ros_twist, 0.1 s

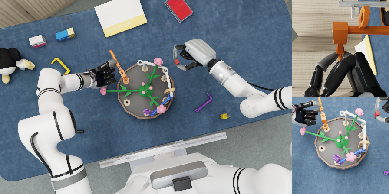R 402 -120 221, -12 85 -52, 98 20 10, 14, tips -20 103 112, -37 117 136, -30 83 79, -44 83 63, -60 81 54. L 478 102 154, 70 -72 1, 0 -1 -100, 8, tips 14 101 114, 41 112 136, 32 81 77, 43 81 61, 56 86 48. Camera 225 42 1008, 10 -2 -99, -24 -97 0

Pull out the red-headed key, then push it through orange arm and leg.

right_twist: {linear: {x: 0.000, y: 0.000, z: 0.000}, angular: {x: 0.00, y: 0.00, z: 0.00}}
right_gripper: {position: 0.000}
right_thumb: {thumb_x: 0.000, thumb_y: 0.000, thumb_z: 0.000}
right_index: {index_x: 0.000, index_y: 0.000, index_z: 0.000}
right_middle: {middle_x: 0.000, middle_y: 0.000, middle_z: 0.000}
right_ring: {ring_x: 0.000, ring_y: 0.000, ring_z: 0.000}
right_little: {little_x: 0.000, little_y: 0.000, little_z: 0.000}
left_twist: {linear: {x: -0.006, y: 0.003, z: 0.001}, angular: {x: 0.00, y: 0.00, z: 0.00}}
left_gripper: {position: 0.000}
left_thumb: {thumb_x: 0.000, thumb_y: 0.000, thumb_z: 0.000}
left_index: {index_x: 0.000, index_y: 0.000, index_z: 0.000}
left_middle: {middle_x: 0.000, middle_y: 0.000, middle_z: 0.000}
left_ring: {ring_x: 0.000, ring_y: 0.000, ring_z: 0.000}
left_little: {little_x: 0.000, little_y: 0.000, little_z: 0.000}
